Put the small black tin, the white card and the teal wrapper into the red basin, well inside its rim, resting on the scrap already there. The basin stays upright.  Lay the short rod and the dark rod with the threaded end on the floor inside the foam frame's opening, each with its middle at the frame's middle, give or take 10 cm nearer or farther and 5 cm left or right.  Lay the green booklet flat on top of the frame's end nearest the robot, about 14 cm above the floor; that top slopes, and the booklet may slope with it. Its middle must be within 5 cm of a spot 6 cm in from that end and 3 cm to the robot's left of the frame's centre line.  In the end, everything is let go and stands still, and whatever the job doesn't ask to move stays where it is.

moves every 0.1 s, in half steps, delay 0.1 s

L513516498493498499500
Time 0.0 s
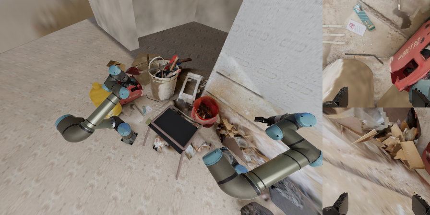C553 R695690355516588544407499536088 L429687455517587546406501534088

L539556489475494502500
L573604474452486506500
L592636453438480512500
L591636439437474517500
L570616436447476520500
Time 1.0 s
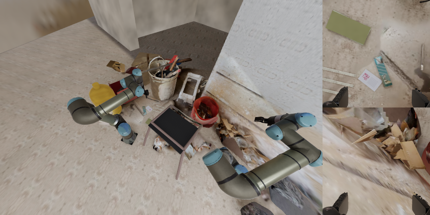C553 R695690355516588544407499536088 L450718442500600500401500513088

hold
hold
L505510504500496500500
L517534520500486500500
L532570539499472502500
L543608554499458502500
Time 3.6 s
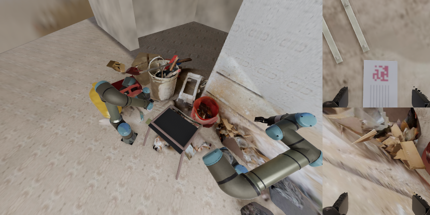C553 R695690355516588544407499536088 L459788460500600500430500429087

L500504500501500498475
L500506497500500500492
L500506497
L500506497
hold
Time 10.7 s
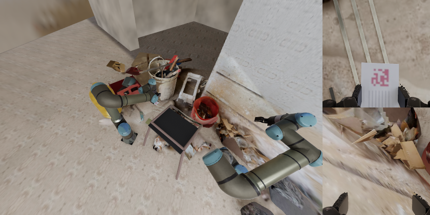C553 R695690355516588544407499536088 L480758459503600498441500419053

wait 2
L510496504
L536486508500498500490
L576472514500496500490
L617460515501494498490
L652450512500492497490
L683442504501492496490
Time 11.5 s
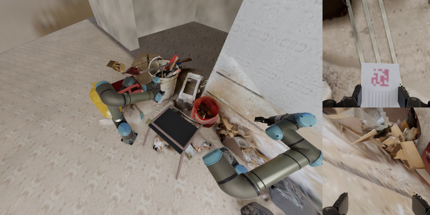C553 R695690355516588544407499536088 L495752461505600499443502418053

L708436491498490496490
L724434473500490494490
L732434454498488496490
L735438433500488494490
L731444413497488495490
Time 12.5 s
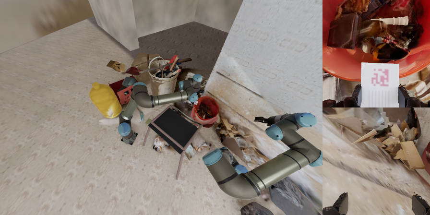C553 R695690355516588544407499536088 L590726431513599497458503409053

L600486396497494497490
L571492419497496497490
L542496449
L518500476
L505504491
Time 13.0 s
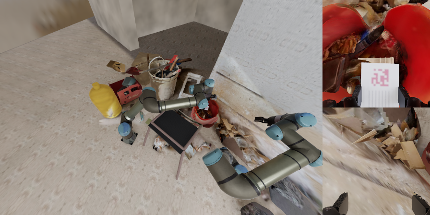C553 R695690355516588544407499536088 L608722413516599496462502407053

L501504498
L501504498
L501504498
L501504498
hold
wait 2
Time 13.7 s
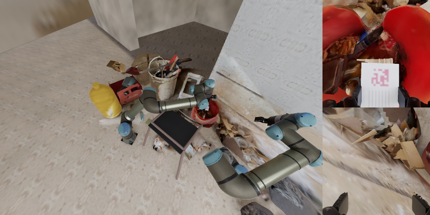C553 R695690355516588544407499536088 L608723412516599495462502407053

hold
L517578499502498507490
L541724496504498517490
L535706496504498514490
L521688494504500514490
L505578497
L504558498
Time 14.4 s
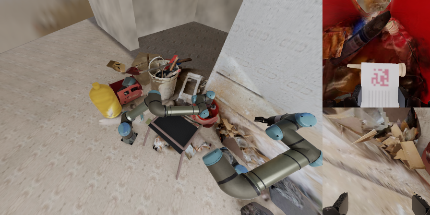C553 R695690355516588544407499536088 L614761411506600498463500407053

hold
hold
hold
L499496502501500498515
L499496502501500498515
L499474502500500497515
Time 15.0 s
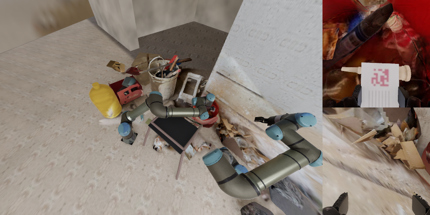C553 R695690355516588544407499536088 L614761411506600499463501407058

L499452502498500496505
L493418502497500495488
L490400505498500493488
L486386504497500492490
L483384504498500490500
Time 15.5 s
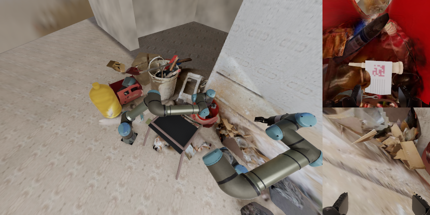C553 R695690355516588544407499536088 L613745411510599497463501407056

L479382503498500490500
L477382501499502492500
L463396512505510491500
L449408522511518491500
L460448518509514492500
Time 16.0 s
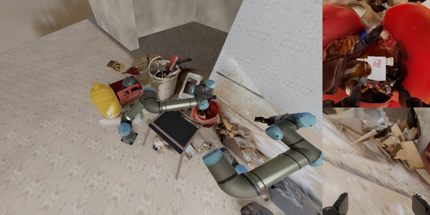C553 R695690355516588544407499536088 L607722413516599497460504409056

L483478507504506495500
L499500502
hold
hold
hold
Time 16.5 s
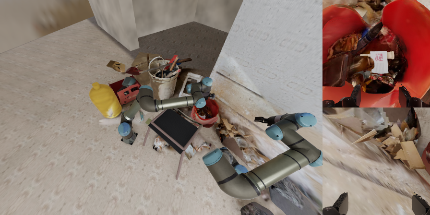C553 R695690355516588544407499536088 L603718414518598499456508411056

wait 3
L498502506
L486510522502504501500
L470520546503508503500
L451532571505512504500
L431542594505514504500
L411552611505518504500
L389560620506522505500
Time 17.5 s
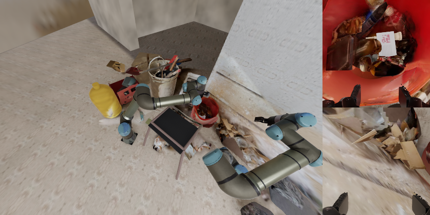C553 R695690355516588544407499536088 L593724428516599501449509415056

L368568626506524505500
L345576627508526507500
L325582623508528507500
L307588613506530508500
L290590600503530508500
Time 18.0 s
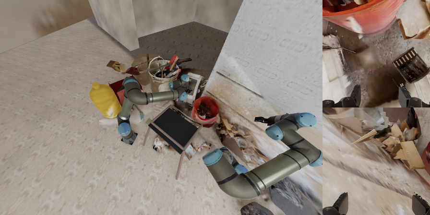C553 R695690355516588544407499536088 L559741457512599503432510427056

L278592582503530508500
L270592561503532508500
L267592540503532508500
L268590522501532508500
L275586502499530507500
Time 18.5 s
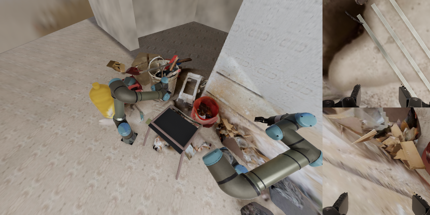C553 R695690355516588544407499536088 L508762472506600503416506447056

L287580485499528507500
L304572469499526504500
L322566457499524504500
L344558453497520503500
L369548452499518504500
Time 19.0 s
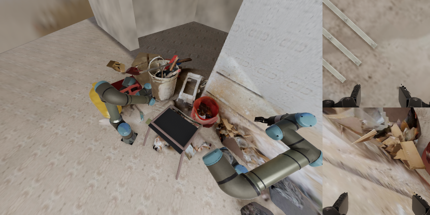C553 R695690355516588544407499536088 L462780467502600501406502466056

L397538457497514503500
L424528465499512502500
L455518479499506502500
L481508491
L496502499
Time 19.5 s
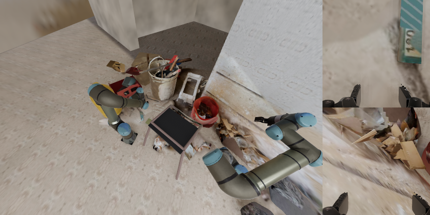C553 R695690355516588544407499536088 L443787459500600500403500475056

hold
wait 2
L495498472
L480494411
L463498358500498500500
L459504371
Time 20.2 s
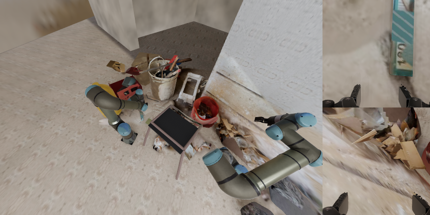C553 R695690355516588544407499536088 L440786449500600500403500474056

L476506434
L493502483
hold
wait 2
L500510500
L502528501
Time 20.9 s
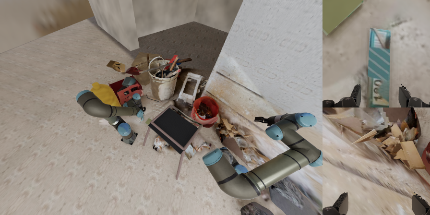C553 R695690355516588544407499536088 L436787437500600500404500474056

L500536500
L498524499
L500508497
hold
hold
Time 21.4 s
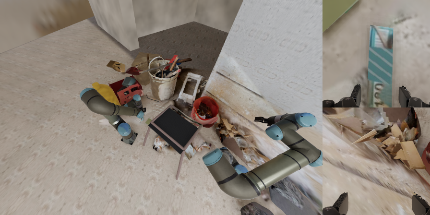C553 R695690355516588544407499536088 L436791437500600500404500474056

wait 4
L500500500500502500460
L500500500500502500460
L500500500500500500460
L500500500500500500474
L500500500500500500479
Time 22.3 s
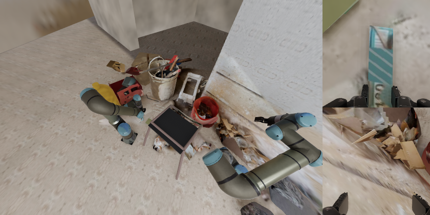C553 R695690355516588544407499536088 L436791437500600500403500474033

L500500500500502500479
L500500500500500500479
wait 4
L500474500
L500446500
L527414505501490498490
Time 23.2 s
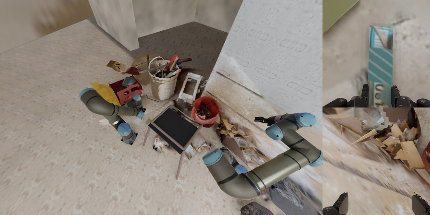C553 R695690355516588544407499536088 L436787437500600500403500474033

L553406507501480498490
L584406507501470498490
L593412507500466500490
L565446504500476500490
L529476504500490500490
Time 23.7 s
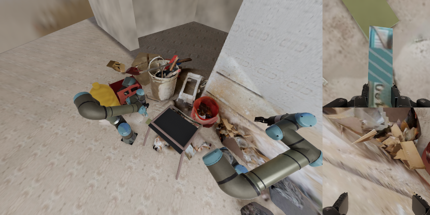C553 R695690355516588544407499536088 L450770438500600500410500457033

hold
hold
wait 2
L506496502
L523488510500496500490
L551474518500492497490
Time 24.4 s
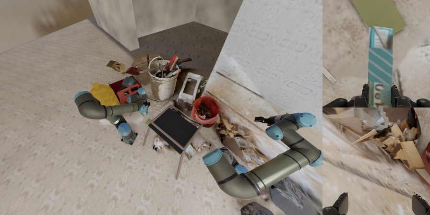C553 R695690355516588544407499536088 L453768439500600500411500455032

L580460528500488497490
L607446533500486497490
L631438536500482497490
L654432534501480496490
L672428529501476496490
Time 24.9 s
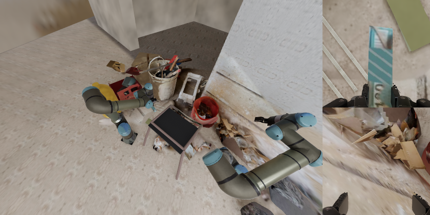C553 R695690355516588544407499536088 L475757446503600501416503446032

L688424522498476496490
L701426511498474496490
L710428498497472495490
L716434482500470494490
L716436469497472495490
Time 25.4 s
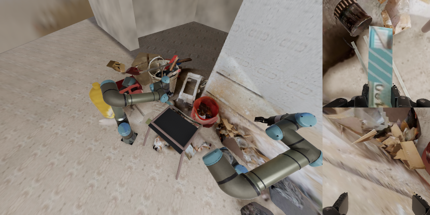C553 R695690355516588544407499536088 L519740449507600501429506429032

L714444454497472495490
L705450443494472495490
L693460430497472495490
L678468422495474496490
L662474416495476496490
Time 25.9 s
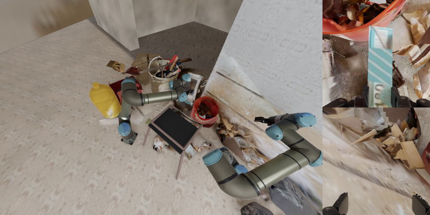C553 R695690355516588544407499536088 L566728437511599501447506415032

L643480416494478495490
L622486416495482496490
L601490424494484498490
L579494434496486499490
L556498451496490499490
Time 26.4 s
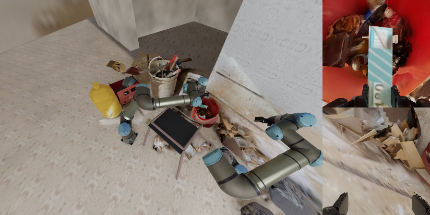C553 R695690355516588544407499536088 L598723418515599499463504407032

L533500468
L515502486
L502502494
hold
hold
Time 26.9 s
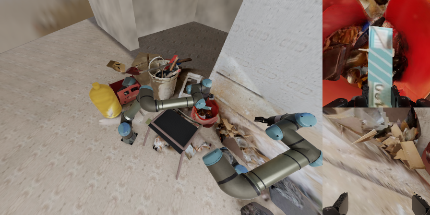C553 R695690355516588544407499536088 L602723414515599498464504407032

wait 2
L525578496500498506490
L559720488500498516490
L553702491501498514490
L536686489499500513490
L514578496
L511560496
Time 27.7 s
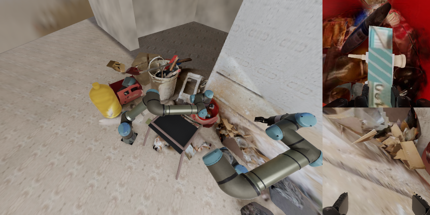C553 R695690355516588544407499536088 L610757412507600498465501406032

hold
hold
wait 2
L499498502500500500514
L499496502500500500514
L496474502501500498514
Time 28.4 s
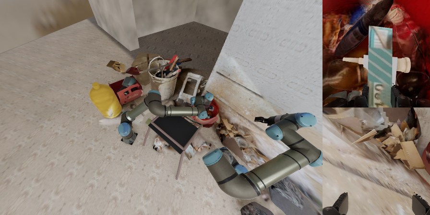C553 R695690355516588544407499536088 L611760412506600498465500406039

L492448503501500496507
L485410505501500493482
L479388506499500492482
L472376507499500492484
L469370508499500492500
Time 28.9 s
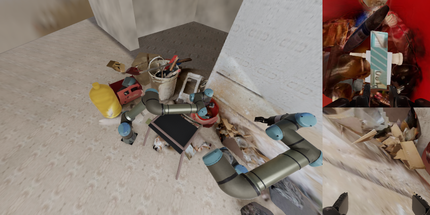C553 R695690355516588544407499536088 L608746413509600498465501406028

L462374509502500491500
L458376511504500490500
L471422509504500493500
L486466507
hold
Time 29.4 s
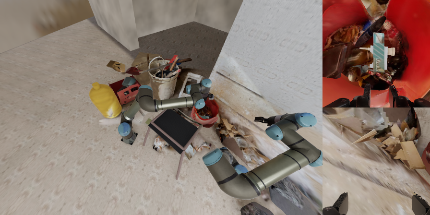C553 R695690355516588544407499536088 L601722415515599500465505406028

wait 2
L492498506500498500500
L472498520500492500500
L442494539498484499500
L410492560497476500500
L383494570496470499500
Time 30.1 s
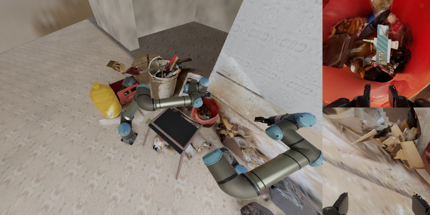C553 R695690355516588544407499536088 L594722419515599500471504404028

L357500574496464499500
L336506571496460499500
L321514567494458500500
L315522559494458500500
L316530546494460498500
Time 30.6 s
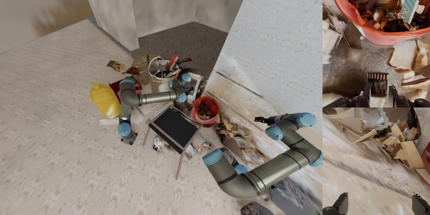C553 R695690355516588544407499536088 L559724436514599501500501400028

L322534533496462499500
L338536520496466499500
L363534513496470499500
L396530507497478497500
L436518503498486499500
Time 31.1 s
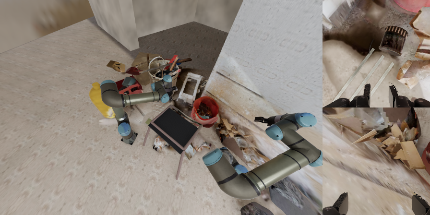C553 R695690355516588544407499536088 L522732442514599501527497404028

L473506500
L494500500
hold
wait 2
L486506509500496500500
L444526533500484500500
